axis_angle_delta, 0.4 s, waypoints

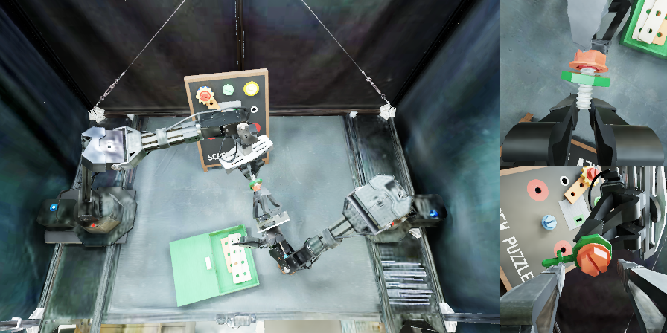R 17 -52 180, 89 40 22, -8 -34 94, 48. L 64 -31 186, -19 -11 -98, -53 85 1, 7. Camera -286 -20 962, 44 -1 -90, -1 -100 0

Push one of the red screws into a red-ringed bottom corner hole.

right position: 0.4 0.0 0.4; rotation: 0.51 -0.54 -0.67 1.3; gripper: 2.6
left rotation: -0.97 0.19 0.15 0.2; gripper: 0.0
